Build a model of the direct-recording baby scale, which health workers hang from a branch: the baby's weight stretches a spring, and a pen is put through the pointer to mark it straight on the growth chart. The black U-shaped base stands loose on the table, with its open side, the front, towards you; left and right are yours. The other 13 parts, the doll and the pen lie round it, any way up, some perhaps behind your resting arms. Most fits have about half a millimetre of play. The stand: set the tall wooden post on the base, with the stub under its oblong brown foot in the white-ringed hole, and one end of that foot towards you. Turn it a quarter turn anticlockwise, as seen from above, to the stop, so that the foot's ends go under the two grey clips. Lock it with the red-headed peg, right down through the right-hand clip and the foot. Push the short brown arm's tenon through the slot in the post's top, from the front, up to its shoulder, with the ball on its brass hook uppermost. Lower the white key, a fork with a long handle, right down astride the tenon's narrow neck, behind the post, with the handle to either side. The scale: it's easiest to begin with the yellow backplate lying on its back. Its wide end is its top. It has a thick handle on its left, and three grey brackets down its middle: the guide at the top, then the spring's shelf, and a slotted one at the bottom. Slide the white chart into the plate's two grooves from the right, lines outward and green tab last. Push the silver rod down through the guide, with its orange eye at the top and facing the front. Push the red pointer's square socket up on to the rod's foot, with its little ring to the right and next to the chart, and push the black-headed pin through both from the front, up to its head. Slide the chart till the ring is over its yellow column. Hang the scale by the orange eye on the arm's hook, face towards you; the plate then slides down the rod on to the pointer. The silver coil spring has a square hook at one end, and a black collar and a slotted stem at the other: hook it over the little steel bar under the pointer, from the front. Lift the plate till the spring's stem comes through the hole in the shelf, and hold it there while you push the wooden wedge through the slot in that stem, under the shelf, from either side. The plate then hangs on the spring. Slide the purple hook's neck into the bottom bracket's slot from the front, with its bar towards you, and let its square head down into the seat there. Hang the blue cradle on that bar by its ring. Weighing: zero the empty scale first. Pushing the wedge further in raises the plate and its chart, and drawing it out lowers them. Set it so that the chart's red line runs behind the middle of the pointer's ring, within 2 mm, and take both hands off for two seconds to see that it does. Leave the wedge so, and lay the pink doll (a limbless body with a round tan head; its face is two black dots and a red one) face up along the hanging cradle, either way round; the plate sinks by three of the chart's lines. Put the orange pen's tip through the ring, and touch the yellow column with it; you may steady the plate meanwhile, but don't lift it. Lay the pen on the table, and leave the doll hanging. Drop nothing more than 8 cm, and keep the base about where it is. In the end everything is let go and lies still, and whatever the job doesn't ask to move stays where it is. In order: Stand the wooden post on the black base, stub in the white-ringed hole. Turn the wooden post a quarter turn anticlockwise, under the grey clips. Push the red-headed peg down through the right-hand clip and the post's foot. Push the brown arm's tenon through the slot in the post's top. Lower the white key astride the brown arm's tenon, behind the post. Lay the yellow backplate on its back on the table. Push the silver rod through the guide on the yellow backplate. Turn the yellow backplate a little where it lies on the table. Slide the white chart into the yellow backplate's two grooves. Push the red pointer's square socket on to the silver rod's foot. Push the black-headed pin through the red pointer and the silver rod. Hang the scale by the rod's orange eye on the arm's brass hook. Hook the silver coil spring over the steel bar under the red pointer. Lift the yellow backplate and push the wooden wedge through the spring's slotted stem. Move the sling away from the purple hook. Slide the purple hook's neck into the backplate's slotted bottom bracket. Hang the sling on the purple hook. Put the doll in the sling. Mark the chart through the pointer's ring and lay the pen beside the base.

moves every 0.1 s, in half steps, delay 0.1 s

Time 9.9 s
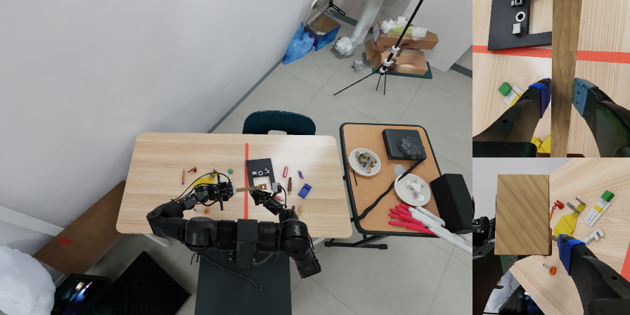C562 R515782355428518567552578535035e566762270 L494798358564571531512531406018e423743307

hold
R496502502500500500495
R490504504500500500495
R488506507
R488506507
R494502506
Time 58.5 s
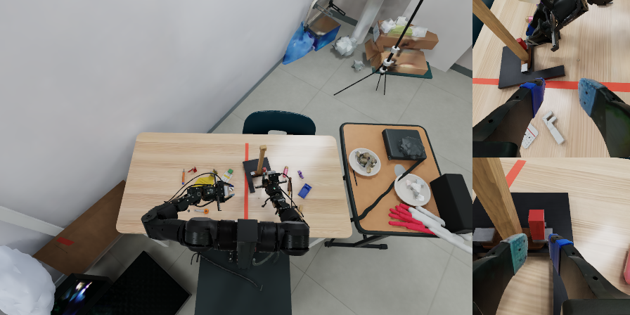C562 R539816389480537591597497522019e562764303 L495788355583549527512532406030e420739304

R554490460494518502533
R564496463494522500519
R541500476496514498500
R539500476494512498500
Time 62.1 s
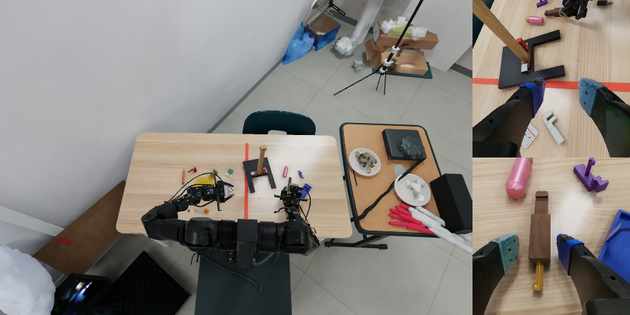C562 R569827376511549586599499489034e568764292 L495788355583549527512532406030e420739304

R502514506
R500512504
R500506502500500500467
R502502500500500500467
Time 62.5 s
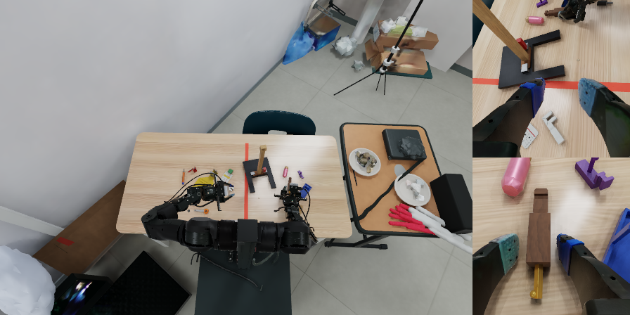C562 R569828377511549586599499488019e566765294 L495788355583549527512532406030e420739304

R502502498500500500482
R500502498500500500482
R500502498498500500482
hold
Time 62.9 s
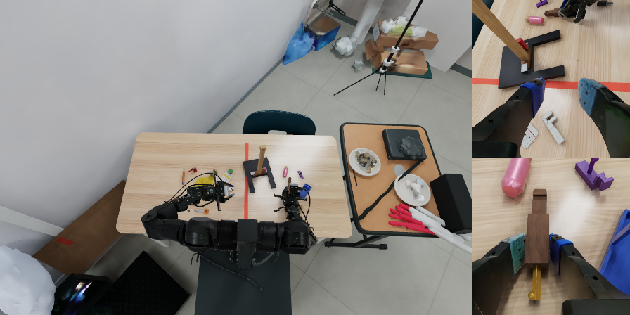C562 R569828377511549587599499489019e566765294 L495788355583549527512532406030e420739304

hold
hold
hold
R500490500 L504492504
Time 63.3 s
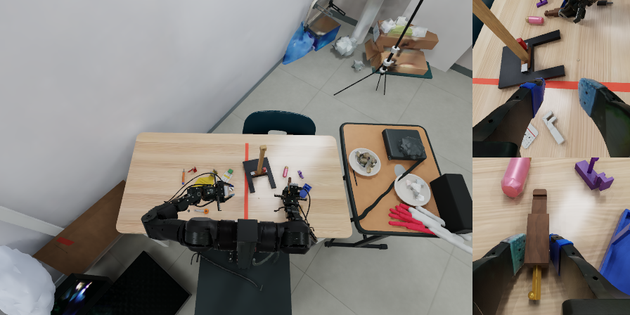C562 R569828377511549586599499488019e567764294 L495788355583549527512532406030e420739304

R500480500 L508484510504498502500
R498452500502500504490 L519464521508498504500
R498432502502500506490 L527444533512496505500
R476410505505496532490 L540422544518494507500
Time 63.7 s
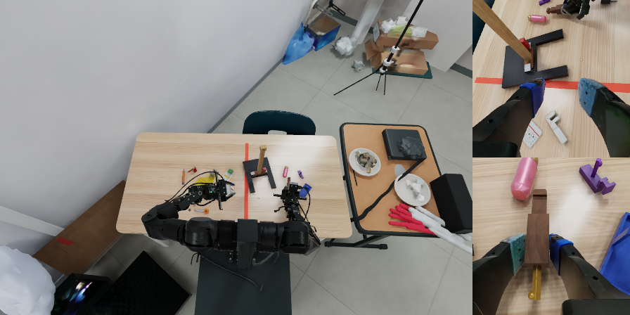C562 R568822376508552585600501490019e571762290 L498783359580552531513535407030e421739306

R454398504505492556490 L546410548520494509500
R446390502503490564490 L550400552524494509500
R446386502503490566490 L548400552524492509500
R446386502503490566490 L546412544520494507500
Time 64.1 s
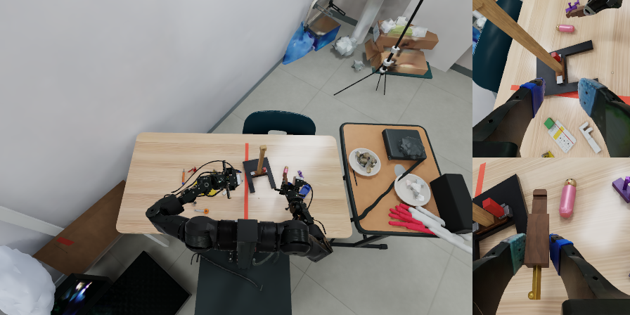C562 R557803375479550584589545495019e578758283 L507766369573553543515548414030e425741314

R448388500501490566490 L538422538518496507500
R448388500501490566490e477516481 L527440531514496505500
R450390500503492566490e429548483 L523448527512496503500
R450388502503494570490 L517464519508496504500
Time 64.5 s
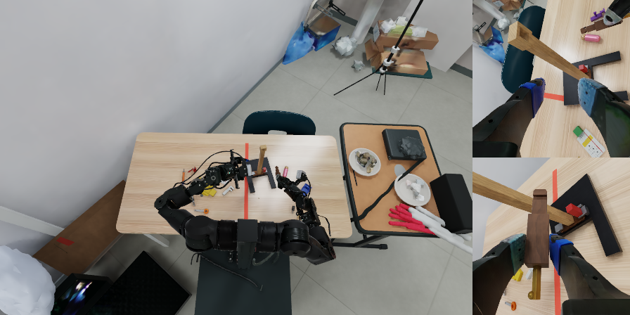C562 R545782374450535579559581501019e573760281 L513754375569552550515557419030e431741323

R454388502501496570490 L513468517506496504500
R466400506501498560490 L509478514
R470412505502498552490 L506484510504498500500
R478432507502500540490 L502492506
